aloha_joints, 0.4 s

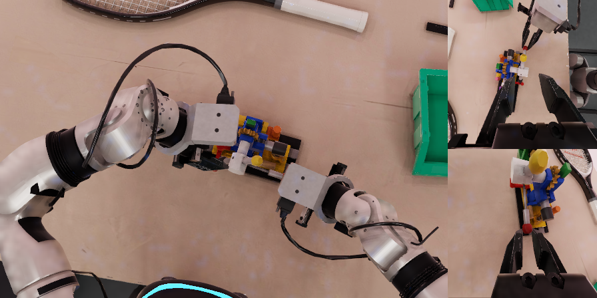R joints -62 -74 68 -16 45 21 25, 296 -81 77, 33 61 -72, 94 -20 27, 14. L joints -87 57 -54 -6 -49 58 -56, 291 27 179, 6 -63 -78, -99 -11 1, 38. Camera 81 -19 936, 27 6 -96, 22 -98 0
[-1.524, 0.986, -0.937, -0.100, -0.856, 1.013, -0.984, 0.47, -1.077, -1.292, 1.180, -0.284, 0.779, 0.360, 0.435, 0.17]

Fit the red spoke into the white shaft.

[-1.524, 0.986, -0.937, -0.100, -0.856, 1.013, -0.984, 0.48, -1.080, -1.289, 1.185, -0.279, 0.779, 0.357, 0.433, 0.00]
